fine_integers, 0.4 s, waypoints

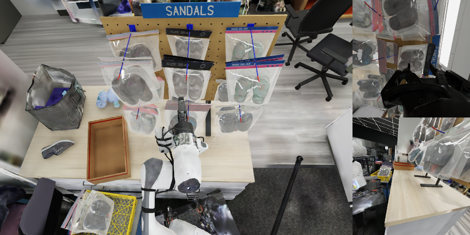R 451 -139 737, 94 -28 -19, 19 -6 98, 67. Camera 10 -1 1447, 48 -12 -87, -35 -94 -6
45135,-13944,73700,14940,11119,9158,6661

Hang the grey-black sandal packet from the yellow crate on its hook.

46220,826,66074,14696,13777,7413,6725
